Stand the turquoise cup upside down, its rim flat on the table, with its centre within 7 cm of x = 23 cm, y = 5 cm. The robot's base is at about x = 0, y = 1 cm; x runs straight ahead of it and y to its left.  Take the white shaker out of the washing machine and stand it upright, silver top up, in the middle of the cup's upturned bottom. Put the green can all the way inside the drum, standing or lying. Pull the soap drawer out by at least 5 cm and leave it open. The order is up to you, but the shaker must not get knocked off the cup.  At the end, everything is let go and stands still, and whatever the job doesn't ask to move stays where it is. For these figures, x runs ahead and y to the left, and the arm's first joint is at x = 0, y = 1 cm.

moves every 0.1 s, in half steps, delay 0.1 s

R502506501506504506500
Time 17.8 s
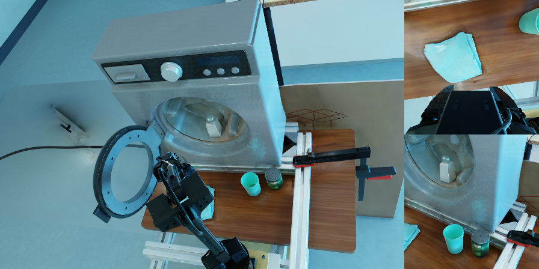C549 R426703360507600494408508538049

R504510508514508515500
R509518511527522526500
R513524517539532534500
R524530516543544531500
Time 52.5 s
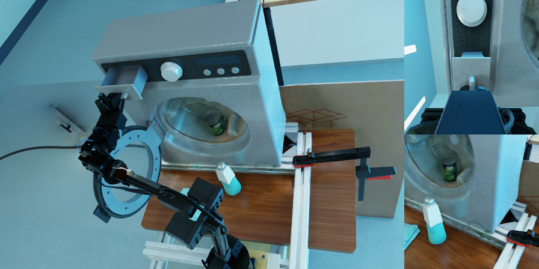C549 R407622389522506597505400505017

R501500503501502498532
R499506504499502497512
hold
hold
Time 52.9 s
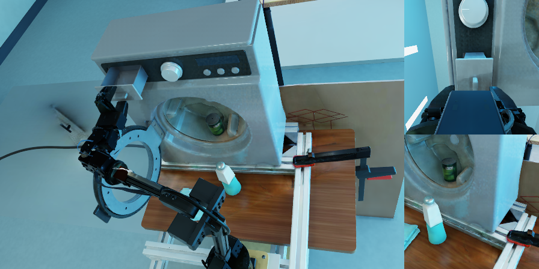C549 R408621389522505597505400504048

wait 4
R497500484
R493502470
R483502455
R484500444
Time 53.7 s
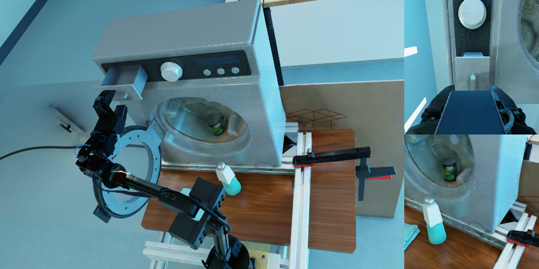C549 R407622385524506597504400505048

R489498456
R490500472
R496500486
R498500493
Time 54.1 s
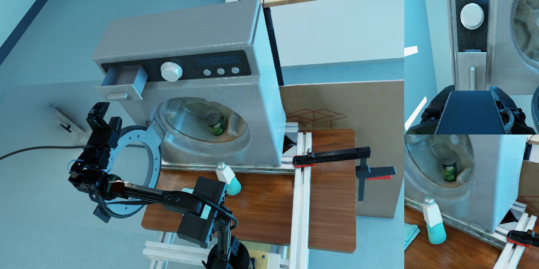C549 R405622378523506597504400505048

hold
hold
hold
hold
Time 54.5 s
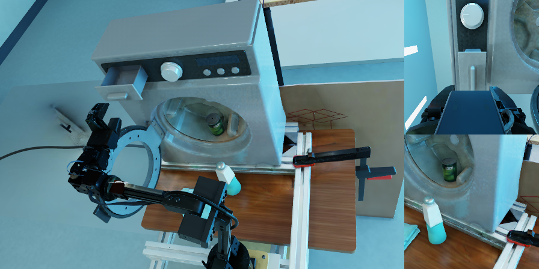C549 R405622378523506597504400505048

hold
hold
hold
hold
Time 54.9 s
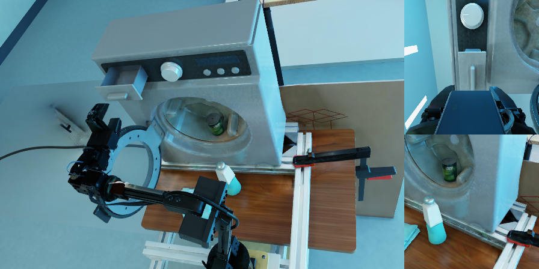C549 R405622378523506597504400505048

hold
hold
hold
hold
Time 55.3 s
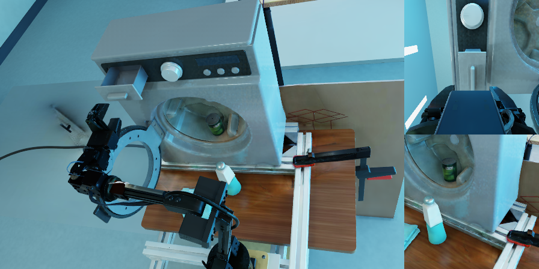C549 R405622378523506597504400505048

done
